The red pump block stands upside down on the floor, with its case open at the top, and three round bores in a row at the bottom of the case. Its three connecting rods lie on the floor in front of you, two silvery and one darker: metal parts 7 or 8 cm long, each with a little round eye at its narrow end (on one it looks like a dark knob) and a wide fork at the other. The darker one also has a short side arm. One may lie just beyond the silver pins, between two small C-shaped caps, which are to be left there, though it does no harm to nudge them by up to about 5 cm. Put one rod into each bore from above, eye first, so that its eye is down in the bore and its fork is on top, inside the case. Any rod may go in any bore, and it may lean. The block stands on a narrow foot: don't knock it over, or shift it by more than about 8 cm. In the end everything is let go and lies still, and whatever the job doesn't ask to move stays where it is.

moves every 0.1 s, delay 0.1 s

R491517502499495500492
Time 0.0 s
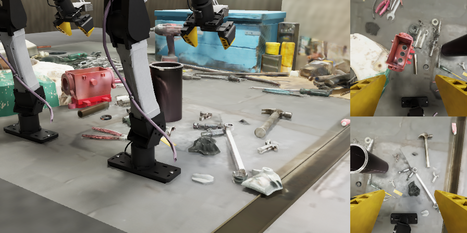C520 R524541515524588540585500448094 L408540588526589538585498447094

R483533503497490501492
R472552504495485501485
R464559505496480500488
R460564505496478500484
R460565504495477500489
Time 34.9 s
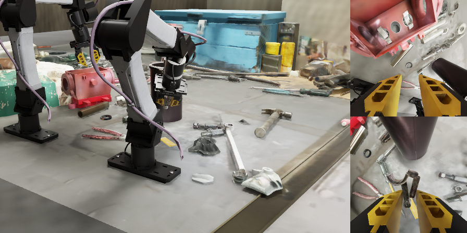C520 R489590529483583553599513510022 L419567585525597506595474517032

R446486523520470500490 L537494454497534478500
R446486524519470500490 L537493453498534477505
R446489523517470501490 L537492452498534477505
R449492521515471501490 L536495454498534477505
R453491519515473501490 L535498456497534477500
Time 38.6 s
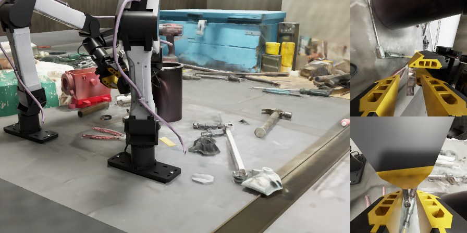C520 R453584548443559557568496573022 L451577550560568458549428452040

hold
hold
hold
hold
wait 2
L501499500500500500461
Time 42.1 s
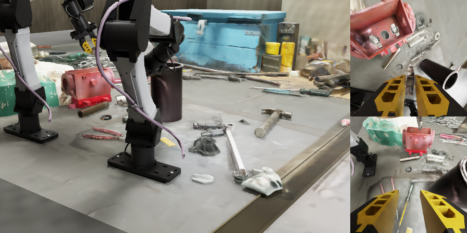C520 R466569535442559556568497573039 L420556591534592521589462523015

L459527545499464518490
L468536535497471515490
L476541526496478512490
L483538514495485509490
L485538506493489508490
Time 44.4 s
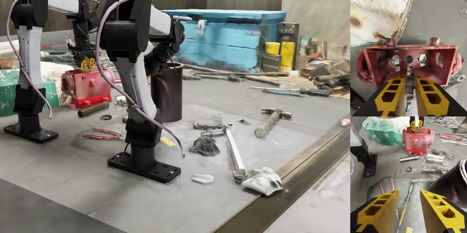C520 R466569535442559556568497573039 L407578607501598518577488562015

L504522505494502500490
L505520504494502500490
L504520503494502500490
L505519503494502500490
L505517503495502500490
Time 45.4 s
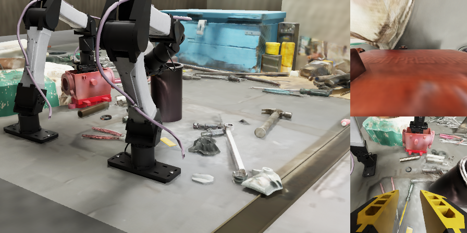C520 R466569535442559556568497573039 L407595609496600503577501563015

L504504501
L503502501
L503501501
L503501501
L503501501
L503501501
L503501501
L503500501
L503500500
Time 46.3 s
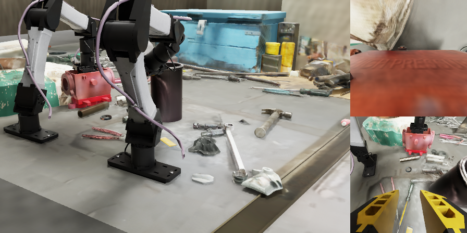C520 R466569535442559556568497573039 L407596609496600502578501563015

L503500500
L502500500
hold
hold
L501498500
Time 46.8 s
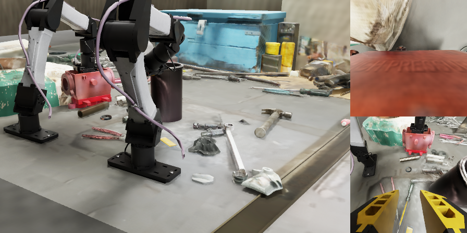C520 R466569535442559556568497573039 L408596610497600501578502562015

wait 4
L500498500501500500514
L500498500501500500509
L500498500500500500506
hold
hold
hold
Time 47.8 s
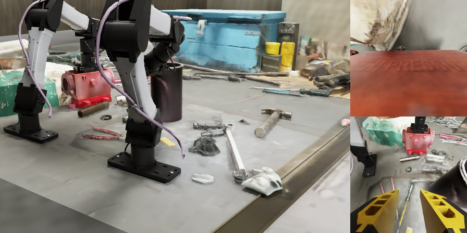C520 R466569535442559556568497573039 L408596610497600502578501562023

hold
L499489501504500499500
L498478503507500497500
L498456502514500495500
L499438502519500493500
L499426492519503496506
L499425484516507500506
L498438475507513508516
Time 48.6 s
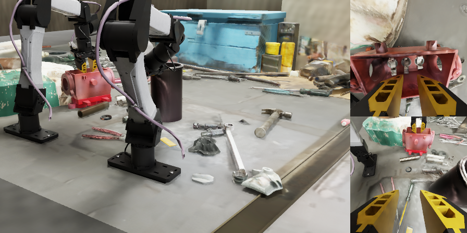C520 R466569535442559556568497573039 L408577609504598519579486560027

L498450470501518515513
L498467475499517516512
L496476483500514515507
L495487493502509511500
L495494500503505507500
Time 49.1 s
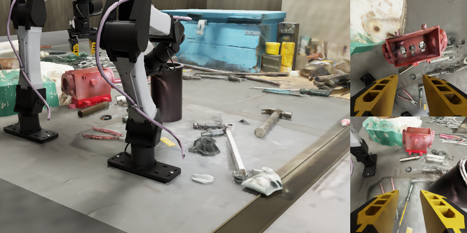C520 R466569535442559556568497573039 L409559597495598518590497543047

L495498502502502505500
L496499502502501504500
L496499502502500503500
L497499501501500503500
L497499501
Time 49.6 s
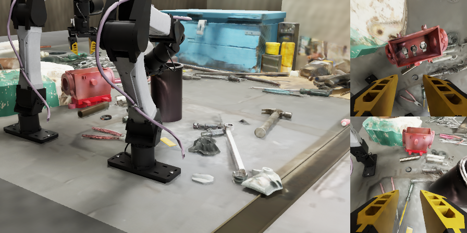C520 R466569535442559556568497573039 L408558597492598519591500540047

hold
hold
hold
hold
hold
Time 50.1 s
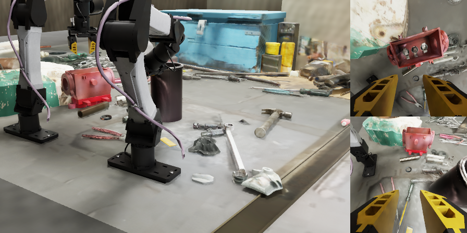C520 R466569535442559556568497573039 L407558597490598520591501540047

hold
hold
hold
hold
hold
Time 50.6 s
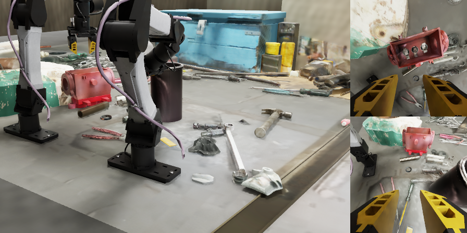C520 R466569535442559556568497573039 L407558597490598520591501540047

hold
hold
hold
hold
hold
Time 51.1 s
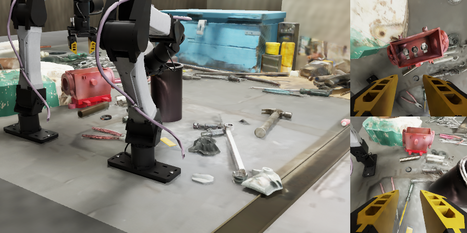C520 R466569535442559556568497573039 L407558597490598520591501540047

done
